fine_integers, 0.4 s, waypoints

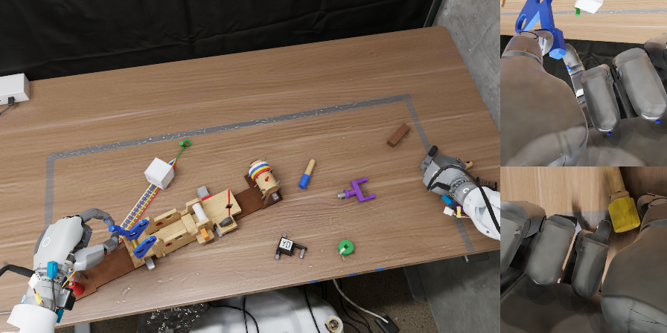R 488 -530 17, 31 -68 -67, -92 -39 -4, 34, tips -64 -141 233, -61 -186 234, -30 -145 134, -9 -147 131, 10 -154 122. L 429 289 220, 29 -58 -76, 93 36 8, 12, tips -57 157 220, -57 179 222, -30 153 127, -9 155 123, 10 161 115. Camera 47 80 1131, 46 -9 -88, -19 -98 0
48791,-52986,1718,21039,-14151,9703,3398,-6362,-14119,23281,-6062,-18561,23363,-2996,-14458,13417,-895,-14681,13052,996,-15350,12243,42915,28905,22008,14394,20268,-4349,1158,-5659,15736,22025,-5689,17856,22224,-2982,15291,12708,-904,15483,12334,1035,16050,11513

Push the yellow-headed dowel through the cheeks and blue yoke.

48810,-52984,1170,21110,-14191,9676,0,-6010,-14816,23078,-5736,-17733,23156,-2993,-14454,13423,-897,-14685,13046,996,-15352,12241,42899,28902,21987,14386,20267,-4364,0,-5659,15733,22027,-5691,17861,22226,-2982,15291,12708,-899,15473,12348,1035,16050,11513
